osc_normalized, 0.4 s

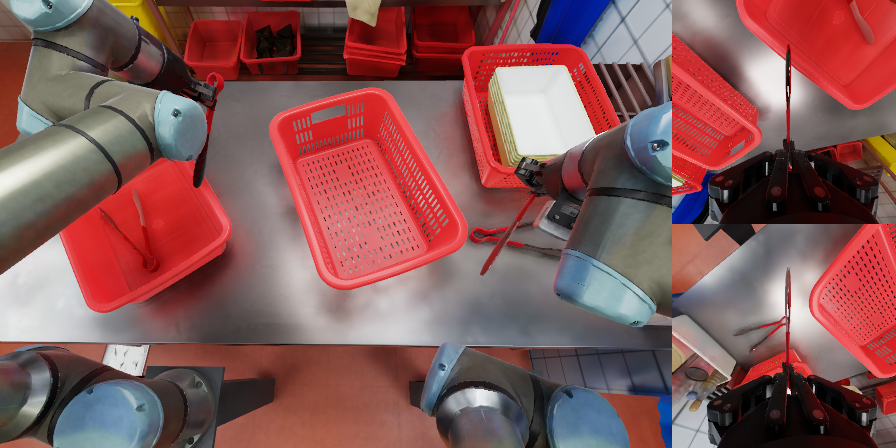R 364 -339 266, 40 -20 -89, 50 87 3, 4. L 573 275 259, 41 -19 -89, 36 93 -3, 3. Camera 72 3 749, 42 2 -91, 1 -100 -1

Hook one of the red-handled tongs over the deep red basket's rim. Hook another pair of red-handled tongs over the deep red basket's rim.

[0.347, 0.381, 0.333, -0.105, -0.483, 0.552, 1.00, 0.317, -0.528, 0.322, -0.331, -0.430, -0.533, 1.00]
